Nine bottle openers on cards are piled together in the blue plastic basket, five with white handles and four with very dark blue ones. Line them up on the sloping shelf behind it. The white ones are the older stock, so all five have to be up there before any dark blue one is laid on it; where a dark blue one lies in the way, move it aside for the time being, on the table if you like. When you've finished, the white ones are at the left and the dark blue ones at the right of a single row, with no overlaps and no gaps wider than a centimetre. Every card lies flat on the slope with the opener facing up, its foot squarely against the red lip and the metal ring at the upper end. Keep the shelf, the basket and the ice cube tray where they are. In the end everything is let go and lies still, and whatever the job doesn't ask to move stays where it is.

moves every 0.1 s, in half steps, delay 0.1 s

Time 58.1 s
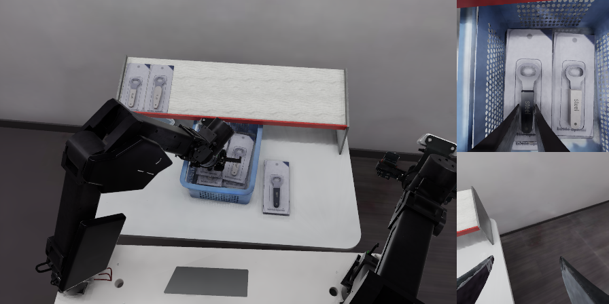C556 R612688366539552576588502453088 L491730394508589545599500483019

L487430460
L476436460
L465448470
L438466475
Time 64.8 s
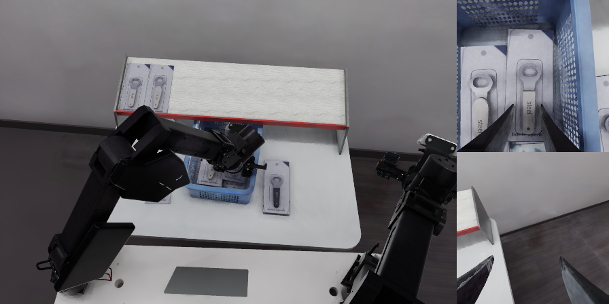C556 R612688366539552576588502453088 L509734392509589545598501478035

hold
hold
L500500500500500500465
L500500500500500500465
L500500500500500500479
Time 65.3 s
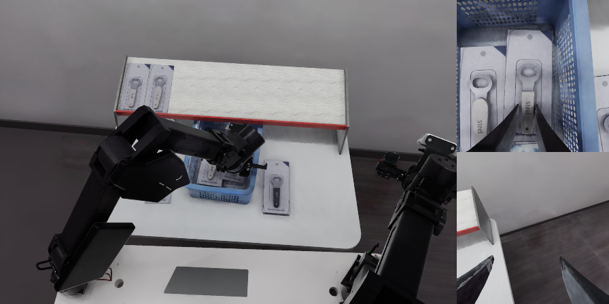C556 R612688366539552576588502453088 L509734392509589545598501478019

L500500500500500500481
L500500500500500500481
L500500500500500500481
L498488496
L496476491503496501490
L490456483504492500490
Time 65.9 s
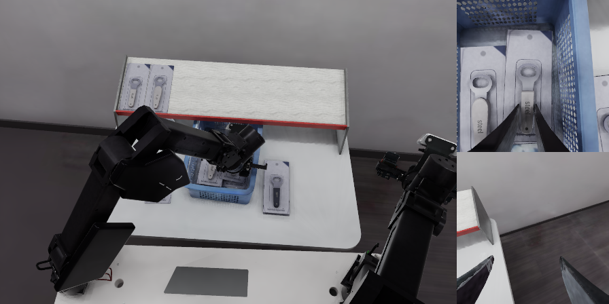C556 R612688366539552576588502453088 L509733391509589545598501478019

L484438479509488500490
L469426474514486498490
L457422471517484499490
L451432489519486498490
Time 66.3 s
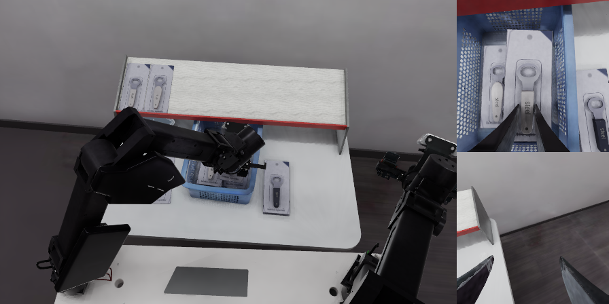C556 R612688366539552576588502453088 L505721386507586551599501484019

L452442506519488498490
L450454535516492497490
L448456560514494496490
L440458592512496497490
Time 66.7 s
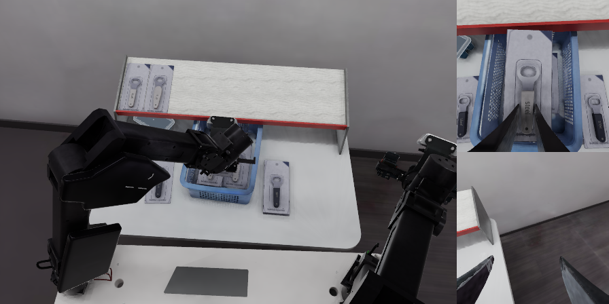C556 R612688366539552576588502453088 L496712390506581559599501489019

L440462607508500499490
L439464619507500497490
L441464624507502497490
L442474622
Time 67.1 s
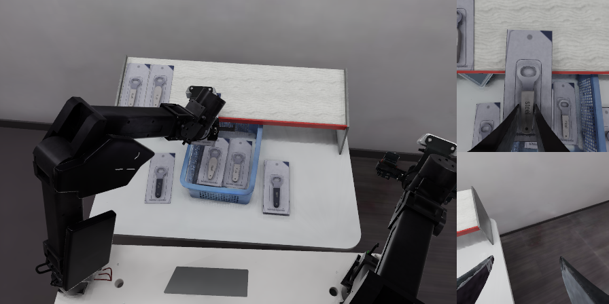C556 R612688366539552576588502453088 L484706412506578562600499491019

L442478620504504498490
L448492600505502498490
L453506582505502498490
L470516555505502498490
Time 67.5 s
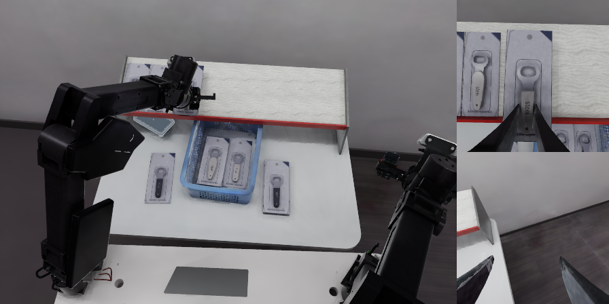C556 R612688366539552576588502453088 L473705432507577564600498492019

L479516538509502496490
L492504521508502499490
L498498510
L502494505
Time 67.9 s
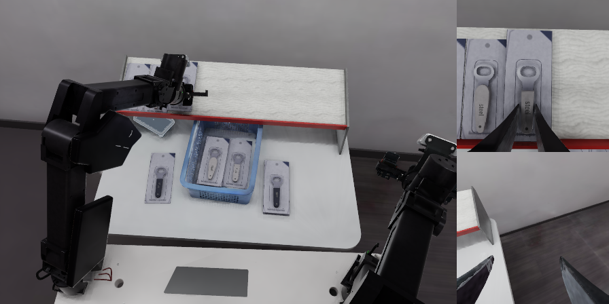C556 R612688366539552576588502453088 L470708436508575565600498491019

L502494504
L502494504
L502494504
L502496504
hold
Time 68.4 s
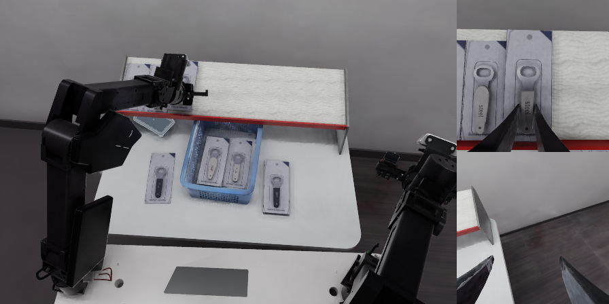C556 R612688366539552576588502453088 L470708436508575566600498491019

hold
hold
L500512496
L501526493501498497490
L501528493
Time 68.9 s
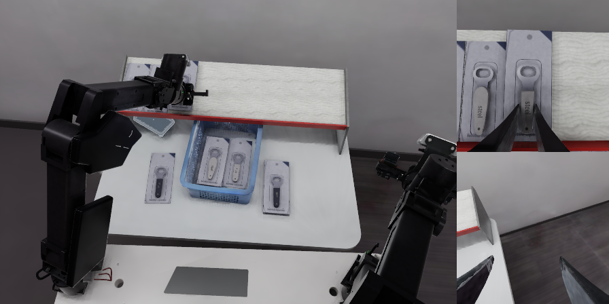C556 R612688366539552576588502453088 L471709436508574567599497490019

L500520496
L500510496
L499508492
L498506495
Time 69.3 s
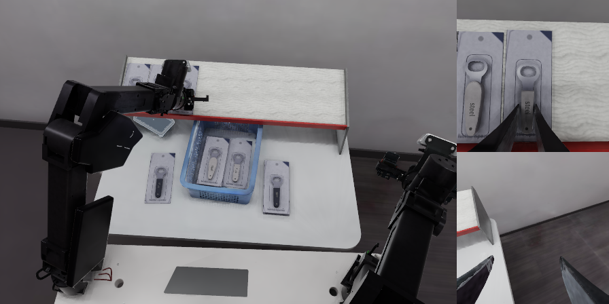C556 R612688366539552576588502453088 L471712435509574567599497490019

L498504496
L498504496
L498504495
L498504495
L498504495
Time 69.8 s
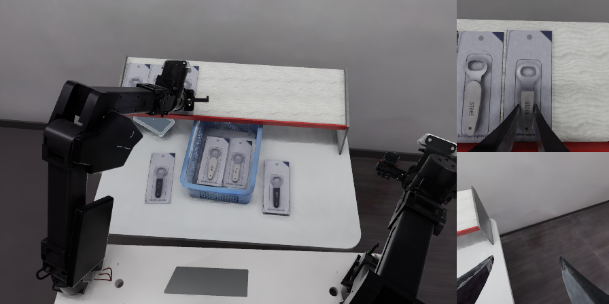C556 R612688366539552576588502453088 L471712435508573568600497491019

L498504496
L498504496
L498504496
L498504496
L498504496
L499504498
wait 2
L499502498498500501517
L499502498498500501517
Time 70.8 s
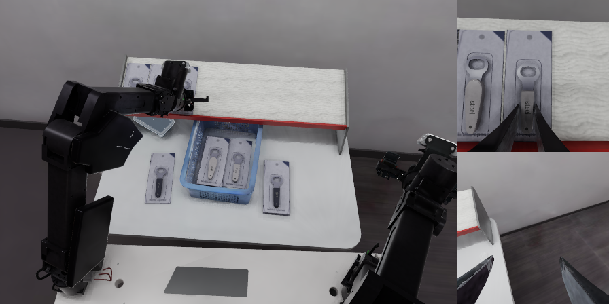C556 R612688366539552576588502453088 L471712435508574567600497491021

L500500500500500500514
L500496504
L500496504
L502498504
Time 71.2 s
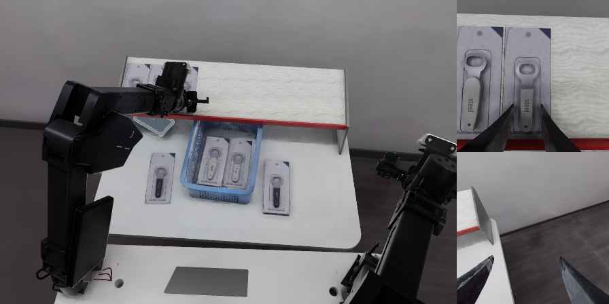C556 R612688366539552576588502453088 L471712434508574566600497491035

L502498504
L499484494
L499470483
L509468457496500502500
L526472436493500503500
L545502404487502506500
